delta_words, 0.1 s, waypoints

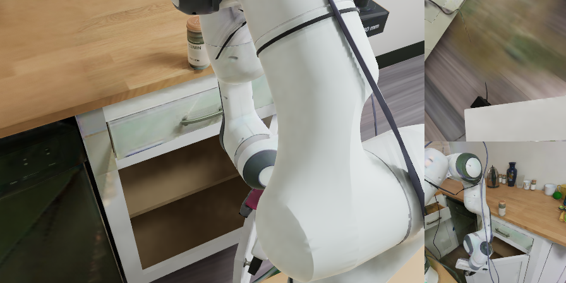R 96 900 470, -30 89 -34, 33 43 84, 29. Camera 595, 0 73 68, 100 0 0

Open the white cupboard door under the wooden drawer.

R right 59 up 1 near 9 tipnear 1 ccw 8 tipright 5 close 5
